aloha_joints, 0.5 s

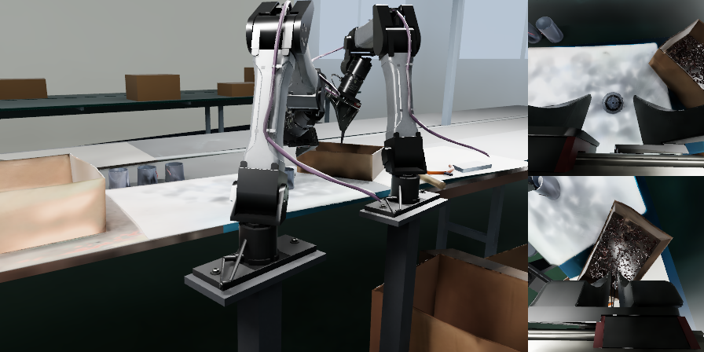R joints -37 108 97 -77 -27 -85, 317 -410 140, 29 34 -89, 75 -66 -1, 13. L joints -61 110 69 3 -35 -24, 315 -156 97, 82 -28 -50, -32 -95 1, 84. Camera -513 713 331, 70 -67 -24, -69 -72 0
[-1.063, 1.918, 1.207, 0.057, -0.617, -0.424, 0.97, -0.642, 1.893, 1.694, -1.335, -0.466, -1.480, 0.15]

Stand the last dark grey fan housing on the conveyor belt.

[-1.075, 1.977, 1.201, 0.043, -0.626, -0.487, 0.97, -0.642, 1.893, 1.694, -1.335, -0.466, -1.480, 0.14]
